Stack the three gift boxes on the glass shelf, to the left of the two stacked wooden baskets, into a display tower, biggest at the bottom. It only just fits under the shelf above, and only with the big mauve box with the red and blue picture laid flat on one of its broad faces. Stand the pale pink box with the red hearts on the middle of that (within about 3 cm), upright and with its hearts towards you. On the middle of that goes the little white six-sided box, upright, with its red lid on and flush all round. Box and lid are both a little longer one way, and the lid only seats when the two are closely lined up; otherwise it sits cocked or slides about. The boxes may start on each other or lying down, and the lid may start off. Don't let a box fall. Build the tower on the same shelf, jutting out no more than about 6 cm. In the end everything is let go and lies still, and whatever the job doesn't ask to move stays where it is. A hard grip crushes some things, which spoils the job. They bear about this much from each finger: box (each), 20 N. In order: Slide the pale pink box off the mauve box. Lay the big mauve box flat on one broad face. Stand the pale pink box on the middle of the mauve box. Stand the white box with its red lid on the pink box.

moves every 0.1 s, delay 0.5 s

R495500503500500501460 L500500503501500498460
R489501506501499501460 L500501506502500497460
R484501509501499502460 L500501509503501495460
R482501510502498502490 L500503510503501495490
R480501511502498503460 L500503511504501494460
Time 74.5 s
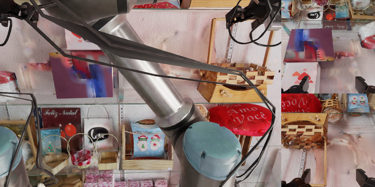C522 R591510437495553585400501493088 L406511425494552585400499494087

R479501511502498503460 L500503511504501494460
R478501511502498503460 L499503512505501493460
R479501511502498503460 L499502512504501493460
R479501511502498503463 L499502512504501493465
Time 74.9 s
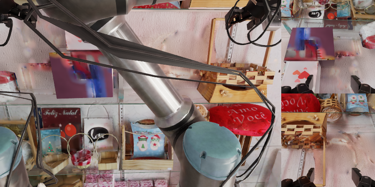C522 R589511438494552585400500492059 L406511427496550586400502494057

R479501512502498503478 L499502512504501492481
R478502512502498503490 L500502512505501492492
R479502511502498503493 L500503511505501492493
R478502511502497503500 L500503511505502492500
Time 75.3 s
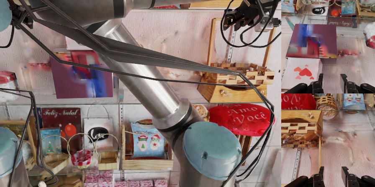C522 R584511441491550586400498491023 L406511429499547588400508495020

R478501511502497503500 L500503512505502492500
R478501512502497503500 L499503512505502491500
R479501511502497503500 L499502512505502492500
R479501512502498503500 L499502511504502491500
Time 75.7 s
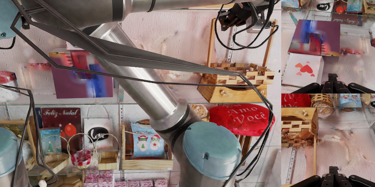C522 R579511443488549586401495489000 L406511432503544590401515496001

R478501512502498504500 L500502511504502491500
R478501512502498504500 L500503512504502491500
R479501511502497504500 L500503511504502491500
R479502511502497504500 L500503511505502491500
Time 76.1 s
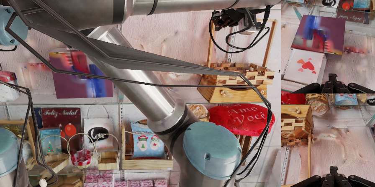C522 R574512446485547587401493487000 L406512435508539592402522499001

R479502512502497504500 L499503511505503490500
R478502512502497504500 L499503512505503490500
R479502512502497504500 L499502511504503490500
R479501511502497504500 L499502511504503490500
